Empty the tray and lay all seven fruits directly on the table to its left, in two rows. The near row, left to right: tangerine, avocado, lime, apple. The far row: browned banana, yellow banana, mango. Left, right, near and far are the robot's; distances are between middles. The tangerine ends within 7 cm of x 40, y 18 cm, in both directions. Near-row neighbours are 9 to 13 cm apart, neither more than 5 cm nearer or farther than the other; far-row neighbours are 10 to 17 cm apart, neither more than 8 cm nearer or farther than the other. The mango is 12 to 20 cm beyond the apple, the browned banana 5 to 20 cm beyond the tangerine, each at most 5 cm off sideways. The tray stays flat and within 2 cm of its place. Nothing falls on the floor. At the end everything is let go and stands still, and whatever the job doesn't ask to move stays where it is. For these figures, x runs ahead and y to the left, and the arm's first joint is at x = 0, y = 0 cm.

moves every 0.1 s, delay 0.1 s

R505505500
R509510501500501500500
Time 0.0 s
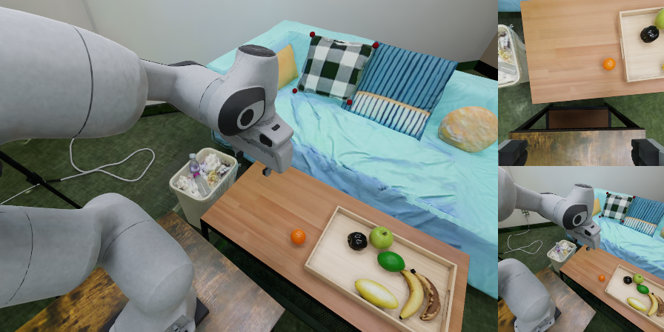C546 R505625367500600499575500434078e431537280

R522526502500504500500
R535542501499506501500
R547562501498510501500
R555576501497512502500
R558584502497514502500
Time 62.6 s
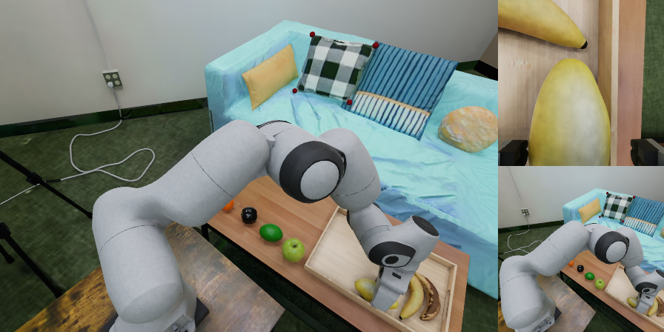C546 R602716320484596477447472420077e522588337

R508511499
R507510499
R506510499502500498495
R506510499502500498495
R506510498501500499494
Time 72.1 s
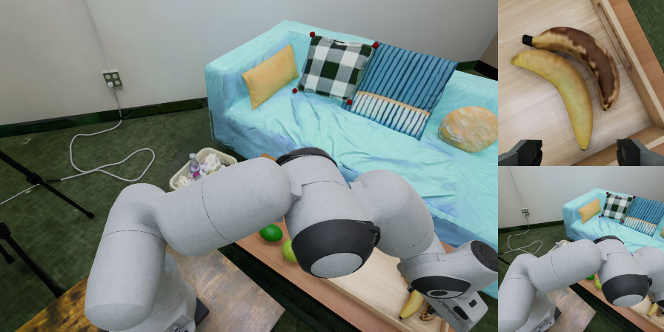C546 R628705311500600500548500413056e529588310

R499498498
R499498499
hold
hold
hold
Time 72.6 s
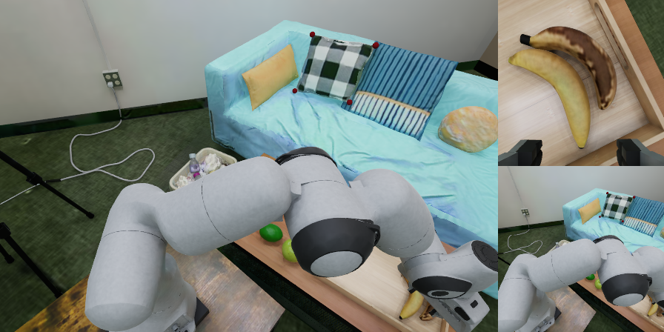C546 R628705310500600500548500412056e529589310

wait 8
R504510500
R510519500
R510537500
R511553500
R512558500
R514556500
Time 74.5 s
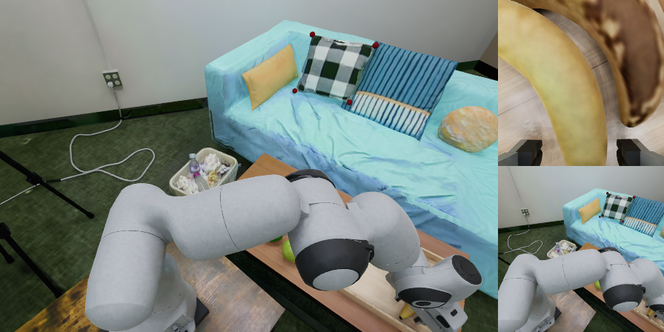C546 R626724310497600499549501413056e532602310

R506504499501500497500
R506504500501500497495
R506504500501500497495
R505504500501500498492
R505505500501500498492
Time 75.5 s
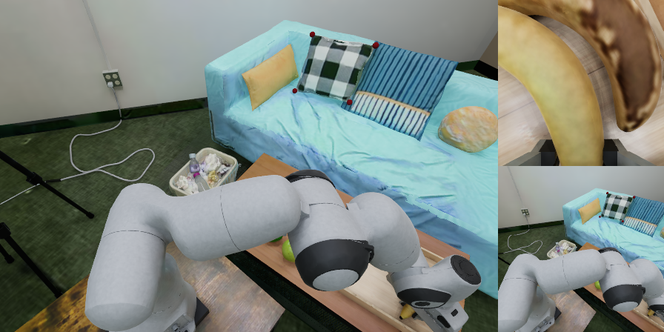C546 R627724310499600499549500413028e532603310

R503503499501500499495
R503503499501500500506
R503502500
R502502500
R502502500
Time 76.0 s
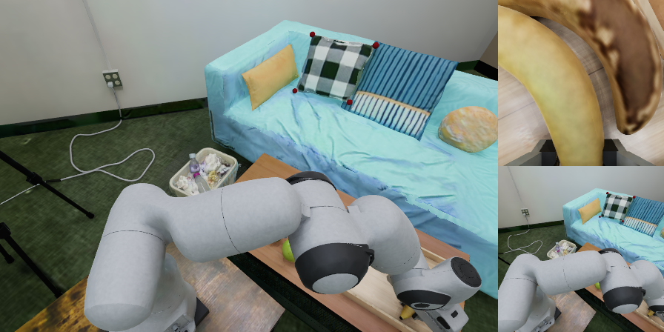C546 R627724310500600500549501413028e532603310

R501502500
R501502500
R501502500
R501502500
R501495500
R501487500
R498466502
R495446505
R477433520
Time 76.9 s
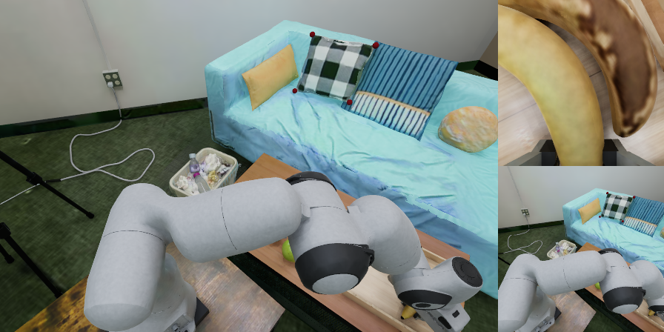C546 R629723310501600501549500413028e532601310

R456427536499501502500
R432440552499501503500
R417454562498503503500
R408470564498504503500
R406480562498504503500
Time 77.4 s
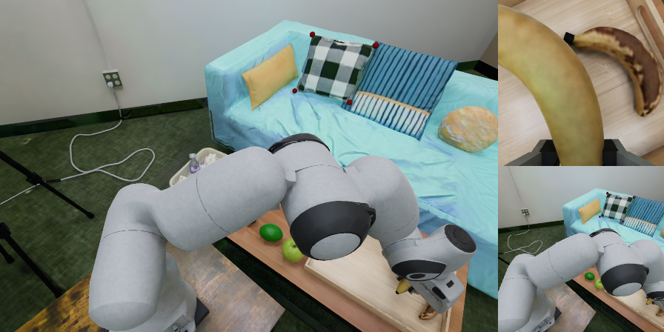C546 R616706329502600502550501413028e525582317

R407484558498504502500
R411484555498505502500
R413483554499505501500
R415481554499506501500
R416481554499505501500
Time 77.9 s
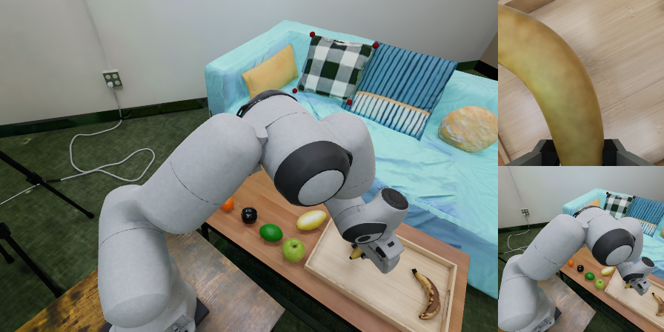C546 R589706354500600501548501412028e515570330

R417481553498505501500
R418482553498505501500
R419483552499506500500
R420484551499505500500
R421485550499505500500
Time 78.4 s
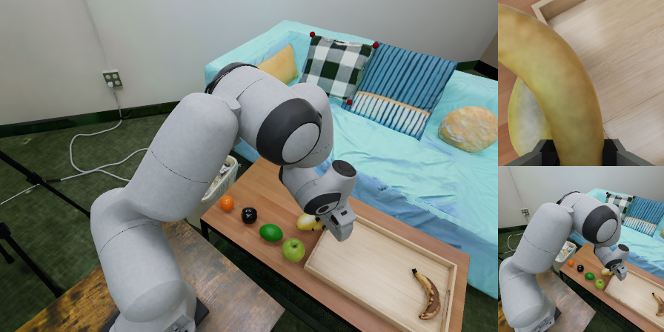C546 R565706376500600501546501411028e505565341

R424491551499505500500
R427497552499505500500
R437516544499505500500
R447534536498505500500
R466545518498504500500
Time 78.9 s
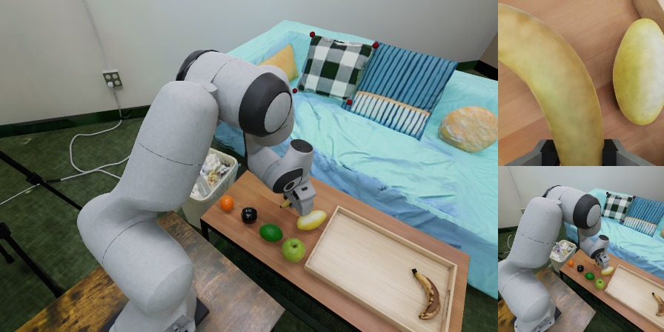C546 R538709401499600502544502410028e494566355

R483551505498504499500
R497543499499504499500
R502533497499504499500
R503519499499503500500
R502509500499503500500
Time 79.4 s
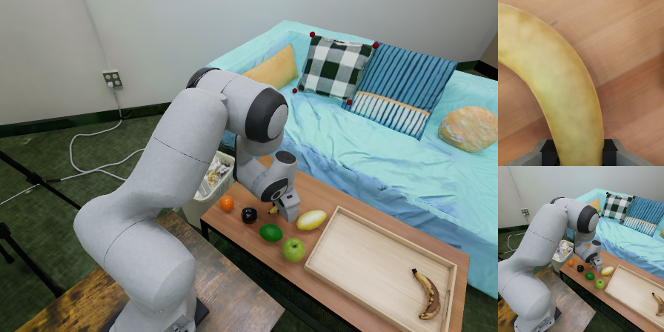C546 R533726402500600500543500410028e495576362

R499501498500503500500
R497500496500503500500
R496500495500503500525
R496500495499503500525
R496500495499503501516
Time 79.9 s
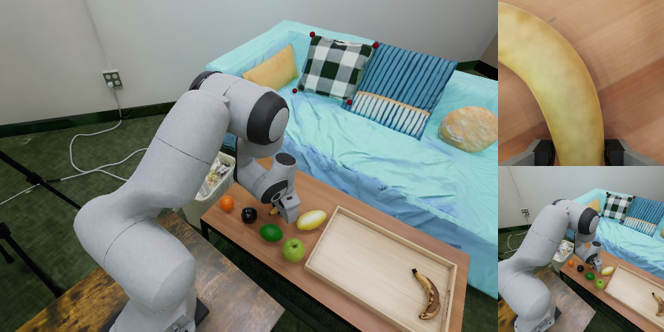C546 R533726402500600501543500410045e496578363

R496499495499503501500
R497498496499503501500
R497498496499503500500
R497498496
R496498496
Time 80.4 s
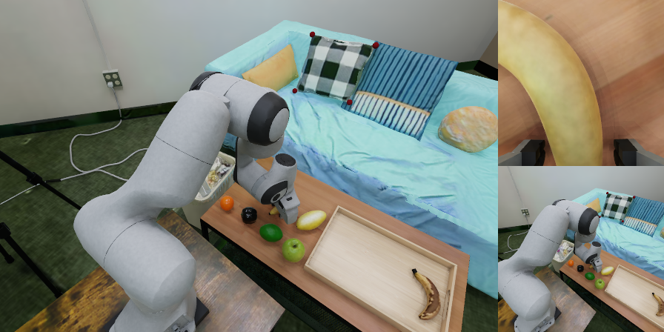C546 R533726402500600500542500409052e496579363

R496498496
R496498496
R497497497
R498497498
R499496499
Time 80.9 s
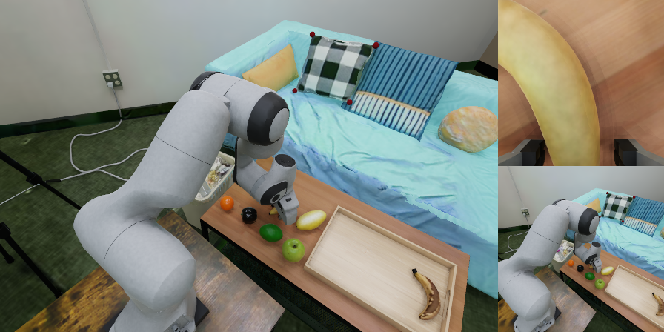C546 R533727401500600500541500409052e496578363

R499496500
R500496500
R500496499
R501496499
R501497499
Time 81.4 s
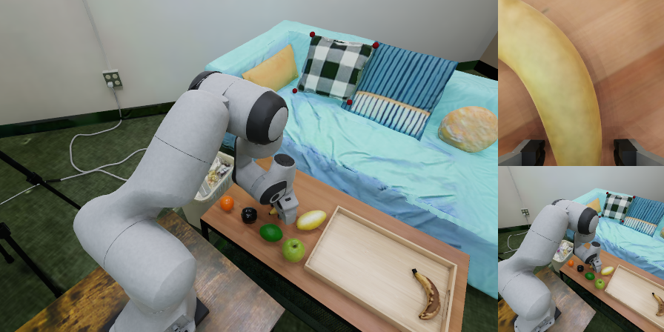C546 R532726401500600500541500409052e495578363

hold
hold
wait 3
R500494500
R500487500
R502466499
